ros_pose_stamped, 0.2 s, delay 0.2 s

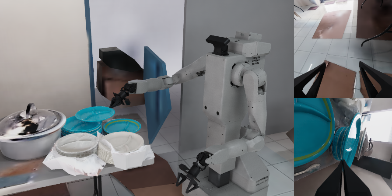R 720 -386 142, 85 24 -48, 46 14 88, 2. L 596 285 -155, 78 8 -62, -2 -99 -15, 89. Base. Camera 1520 1410 922, -49 -80 -34, -85 52 0
right_pose: {position: {x: 0.7202, y: -0.3858, z: 0.1417}, orientation: {x: 0.515, y: 0.688, z: 0.407, w: 0.309}}
right_gripper: {position: 0.0023}
left_pose: {position: {x: 0.5957, y: 0.2850, z: -0.1547}, orientation: {x: -0.900, y: 0.041, z: -0.429, w: 0.062}}
left_gripper: {position: 0.0891}
base: {forward: 0.0000, left: 0.0000, turn_left: 0.000}

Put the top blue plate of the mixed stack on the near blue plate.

right_pose: {position: {x: 0.6642, y: -0.3650, z: 0.1346}, orientation: {x: 0.519, y: 0.688, z: 0.406, w: 0.305}}
right_gripper: {position: 0.0000}
left_gripper: {position: 0.0890}
